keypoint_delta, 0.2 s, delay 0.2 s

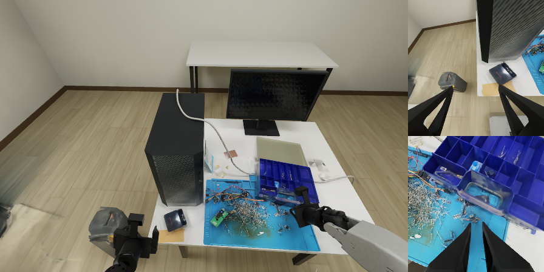R 377 763 329, -16 82 55, 96 1 27, 21. L -217 676 229, -4 59 80, 99 14 -5, 89. Base. Camera 820, 0 70 71, 100 0 0

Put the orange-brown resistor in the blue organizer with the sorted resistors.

R500512501495499499504500502 L500500500500500500500500501
